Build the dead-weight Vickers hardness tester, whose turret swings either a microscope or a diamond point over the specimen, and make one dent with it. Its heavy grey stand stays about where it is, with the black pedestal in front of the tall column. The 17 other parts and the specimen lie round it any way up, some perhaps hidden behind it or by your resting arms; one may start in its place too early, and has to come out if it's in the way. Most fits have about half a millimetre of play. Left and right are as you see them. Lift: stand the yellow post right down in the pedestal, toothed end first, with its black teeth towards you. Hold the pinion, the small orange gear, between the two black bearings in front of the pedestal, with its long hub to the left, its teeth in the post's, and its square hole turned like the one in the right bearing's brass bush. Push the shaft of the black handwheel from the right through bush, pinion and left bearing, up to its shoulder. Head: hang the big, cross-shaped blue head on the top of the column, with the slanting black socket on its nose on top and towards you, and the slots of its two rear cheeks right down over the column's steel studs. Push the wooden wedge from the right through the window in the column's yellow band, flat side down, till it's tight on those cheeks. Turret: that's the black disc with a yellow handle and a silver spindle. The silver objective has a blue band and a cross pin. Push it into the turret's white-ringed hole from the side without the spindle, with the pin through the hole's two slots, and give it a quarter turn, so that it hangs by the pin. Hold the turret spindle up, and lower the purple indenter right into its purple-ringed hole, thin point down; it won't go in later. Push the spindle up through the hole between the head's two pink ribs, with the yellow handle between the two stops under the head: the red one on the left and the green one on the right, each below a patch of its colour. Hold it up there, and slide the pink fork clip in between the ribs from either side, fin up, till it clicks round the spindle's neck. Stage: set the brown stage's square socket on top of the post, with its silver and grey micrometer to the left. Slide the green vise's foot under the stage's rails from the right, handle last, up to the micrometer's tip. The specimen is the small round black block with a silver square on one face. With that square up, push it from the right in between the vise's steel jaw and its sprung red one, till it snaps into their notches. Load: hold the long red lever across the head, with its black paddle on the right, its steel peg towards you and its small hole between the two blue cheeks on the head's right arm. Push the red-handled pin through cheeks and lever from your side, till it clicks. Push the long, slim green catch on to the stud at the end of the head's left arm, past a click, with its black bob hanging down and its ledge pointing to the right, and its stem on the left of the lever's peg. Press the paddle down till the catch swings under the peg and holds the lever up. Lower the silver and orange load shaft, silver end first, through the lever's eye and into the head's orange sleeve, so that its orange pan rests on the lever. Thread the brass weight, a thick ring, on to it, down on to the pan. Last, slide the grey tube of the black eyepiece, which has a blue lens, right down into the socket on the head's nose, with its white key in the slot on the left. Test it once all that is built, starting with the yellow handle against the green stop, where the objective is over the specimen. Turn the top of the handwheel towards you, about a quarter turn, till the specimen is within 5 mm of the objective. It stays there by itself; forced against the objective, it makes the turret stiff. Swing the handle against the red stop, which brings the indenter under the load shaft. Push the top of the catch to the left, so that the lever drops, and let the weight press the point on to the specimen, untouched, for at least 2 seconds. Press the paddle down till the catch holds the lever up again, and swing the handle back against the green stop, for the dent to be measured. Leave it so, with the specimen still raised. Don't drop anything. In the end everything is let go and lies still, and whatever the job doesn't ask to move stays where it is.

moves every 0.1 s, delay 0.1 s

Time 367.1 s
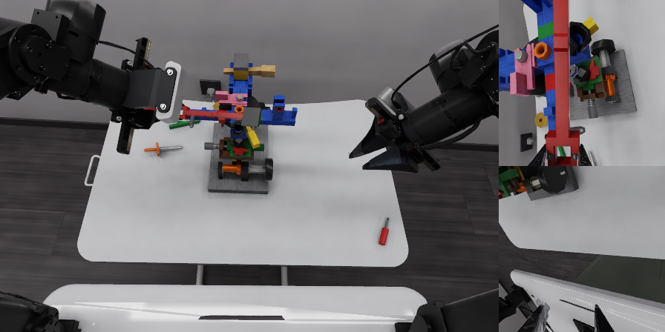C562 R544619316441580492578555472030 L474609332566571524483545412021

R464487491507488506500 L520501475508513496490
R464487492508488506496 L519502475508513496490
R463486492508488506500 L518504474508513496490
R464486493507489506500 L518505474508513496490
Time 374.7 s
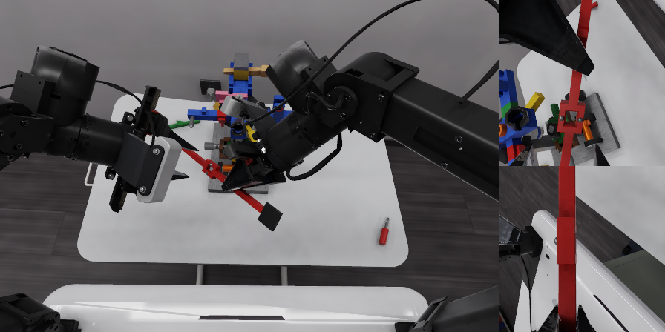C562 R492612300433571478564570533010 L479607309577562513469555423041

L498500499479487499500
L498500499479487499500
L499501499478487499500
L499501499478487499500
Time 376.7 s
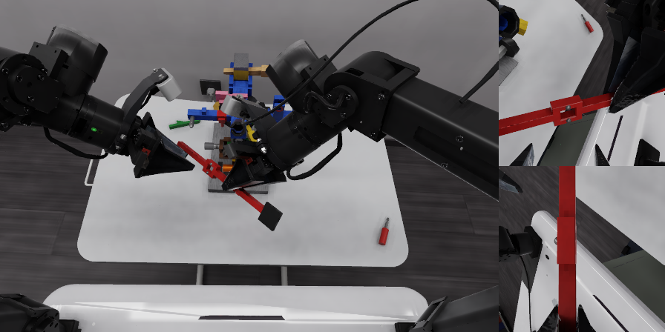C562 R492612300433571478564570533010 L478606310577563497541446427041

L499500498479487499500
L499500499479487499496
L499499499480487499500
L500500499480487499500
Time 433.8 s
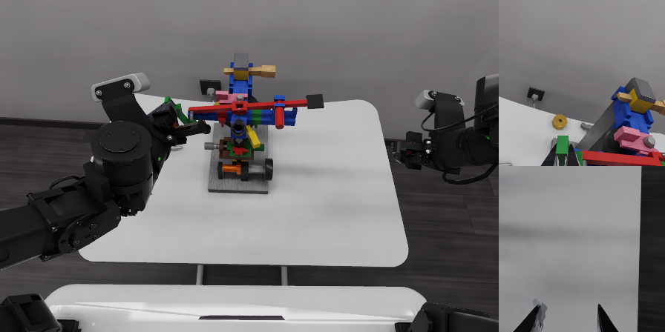C562 R574631326480590539598521501034 L467607338511525596592462499007

L498497509501498500494
L498497506
L498497503
L498497502
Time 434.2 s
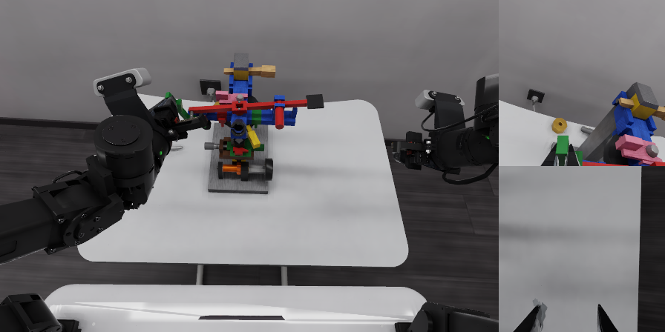C562 R574631326480590539598521501034 L467607340511525596592462499007

L498497502
L497497502
L497497502
L498497501
L498498501
L497498501
L498498501
L498498501
L498498501
L498498501
R488491501498498498492 L499499501
R477482503496496497492 L500500500500500500494
R475478504496496496495
R477479504495497495491 L500500500500500500522
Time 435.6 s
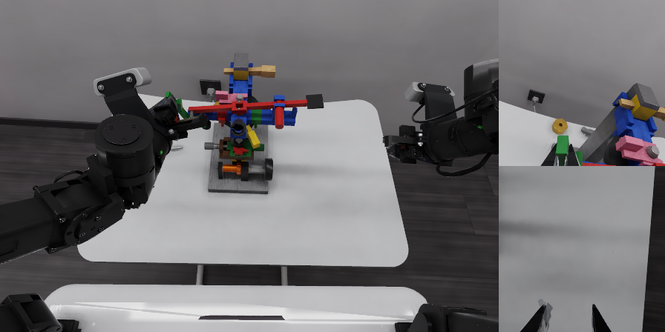C562 R567626328480591536598519507027 L467607340511525596593462500007

R475479505495497495491 L500500500500500500522
R476480505496497495495 L502502499499501500517
R477481506496498495491 L507508492497505502500
R477480508496497494491 L507507488497505502500
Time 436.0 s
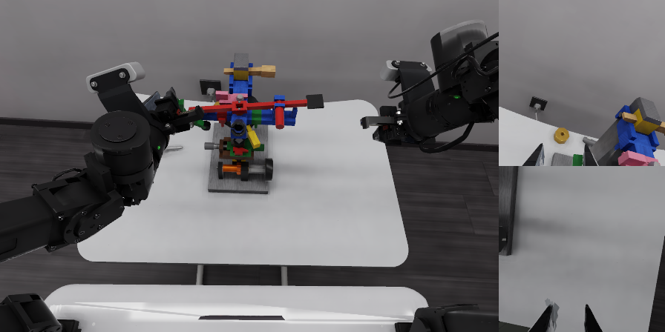C562 R557618330483594530598514512015 L466604341508522597592461501027

R478481508497497495495 L504505488498503501500
R477481508498497495495 L501505486498502501500
R476480509498497495495 L500504484498501502500
R476482509498497495500 L500504485497501502500
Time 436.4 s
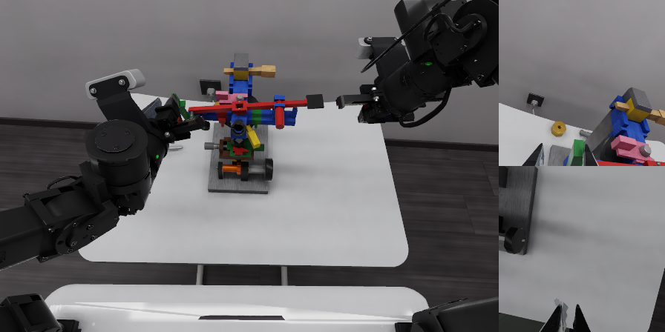C562 R546610335486595527598509518002 L466603336510522597592461500027

R477483508498498495496 L487511486495502505500
R475482508499497494500 L474519486493502507500
R476483507500497495500 L472522488492503508500
R480494506499498495500 L474525492490503509500
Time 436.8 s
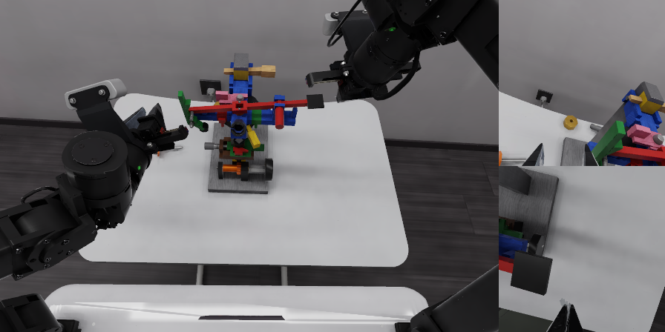C562 R535603339489596526597505525000 L457605332507526596593464503027

R484503506499498495500 L473526496490504508500
R484508507499498495500 L471528497489504508500
R492508504500499496500 L471528496489504507500
R500509502 L471528495489504506500
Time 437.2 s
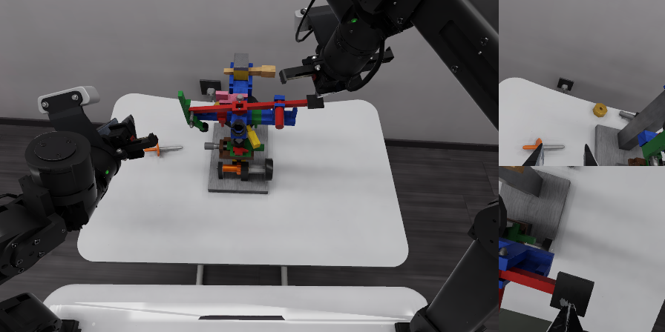C562 R528606340492597523596501529000 L444612332505536593596472506027

R504509502 L471528494488504505500
R503505503 L472528493488504504500
R503502503 L473528491488505503500
R504502502 L473528490488505503500
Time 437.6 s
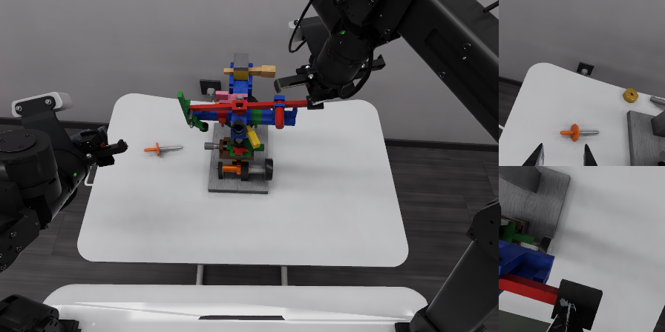C562 R528609340493597522596500529000 L432619331502546589597476510027

R504503502 L474528492488507502500
R504503502 L477527494488508501500
R503502502 L482525494489509500500
R503501502 L488519495492508500500
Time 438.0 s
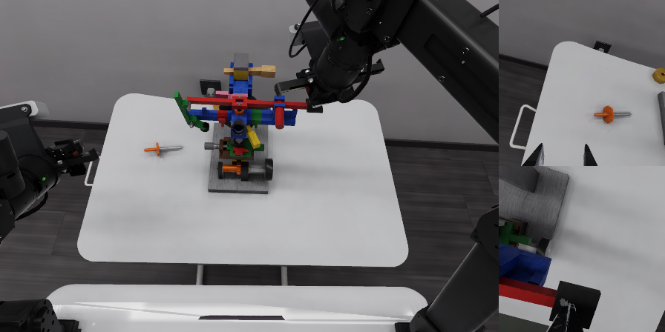C562 R529611340493597523596500528000 L419628329504558581597480510027

R503503502 L498511497496507500500
R503505502 L504506497498505499500
R503503501 L506503498498504499500
R502501501 L506503498498503499500
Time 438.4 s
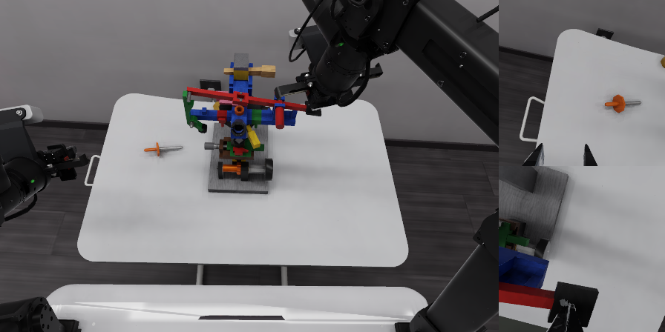C562 R529613340493597523596500528000 L417630329506560580598481508027

R502501501 L506504498498503498500
R503501501 L506504497498503498500
R503498501 L504503498
R503496501 L502503498
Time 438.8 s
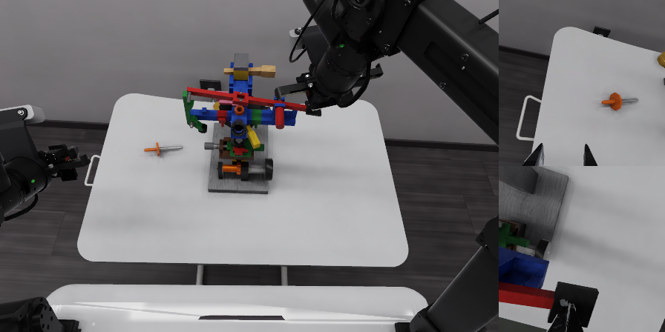C562 R529613340493597524596500528000 L418630328508561579598479506027

R504494501
R504493501
R504492501
R504492500
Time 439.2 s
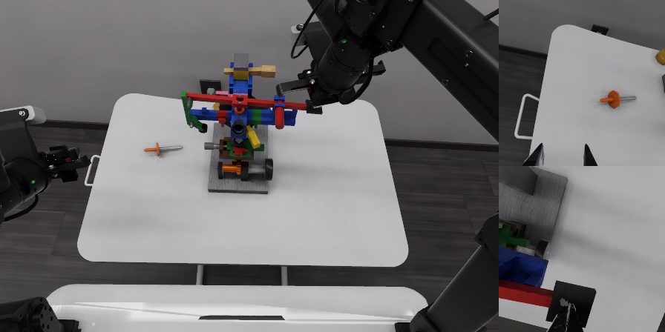C562 R529611341493597524596500527000 L418630328509561579598479505027

R504492500
R504491500
R504491500
R503493500
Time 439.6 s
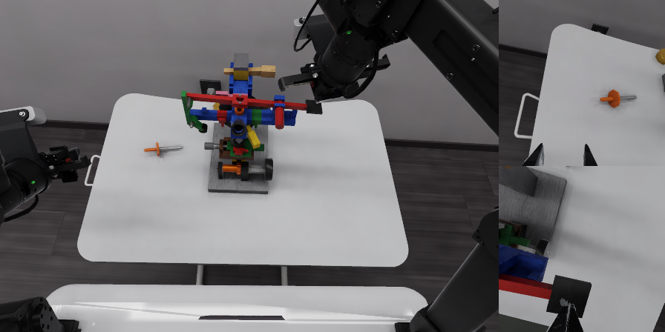C562 R530608341493597524596500527000 L418631328509561579598479505027

R502497499
R502499500
R502499500
R502499500
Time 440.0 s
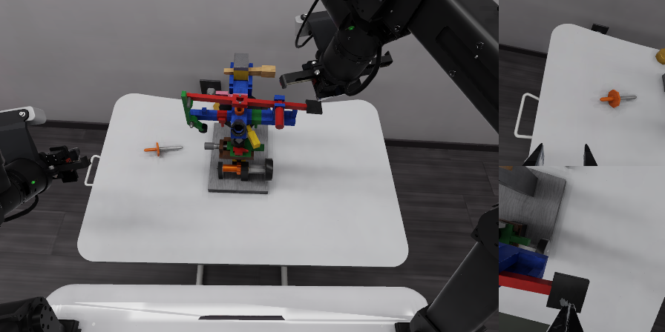C562 R530607341493597524596500527000 L418631328509561579598479505027

R502499500
hold
hold
hold
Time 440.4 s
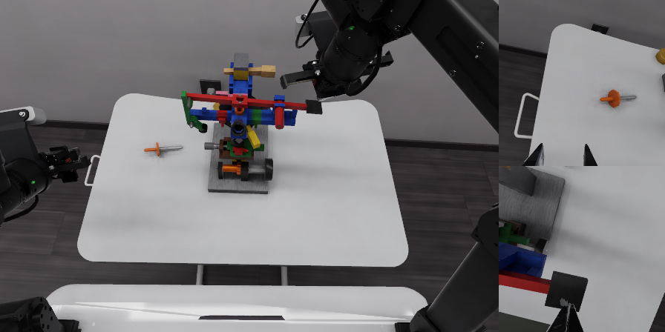C562 R530607341494597524596500527000 L418631328509561579598479505027

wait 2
R513506497501501501500 L503503503499505503500
R527512493502502501500 L506506506497510505500
R531512493503503502500 L508505507497512506500
R528511494505502502500 L509505508498513506500
